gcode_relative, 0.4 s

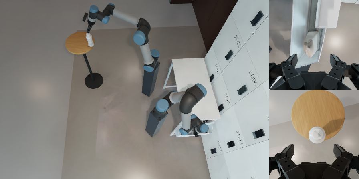R 685 -494 422, 33 -9 -94, -25 -97 0, 85. L -344 508 -74, 3 -18 -98, -12 98 -18, 72. Camera 336 950 1824, -4 -45 -89, -100 7 2

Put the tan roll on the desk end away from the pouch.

T2 G91 G1 X1.2 Y-10.2 Z-42.2 A0.1 B-0.1 C0.0 S71.8
